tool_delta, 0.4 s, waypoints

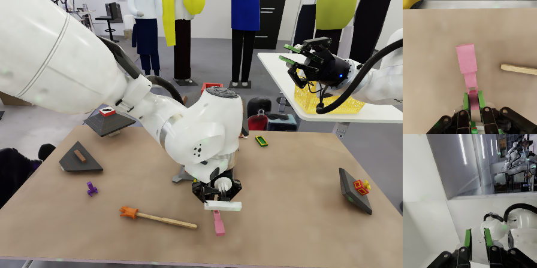R 220 149 573, -94 -32 -7, -31 94 -11, 23. L 51 524 397, 1 100 -3, -100 1 -10, 16. Camera 577, 1 57 82, 100 -2 0

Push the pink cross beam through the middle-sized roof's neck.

R456532441461515467500 L477466365516497460485
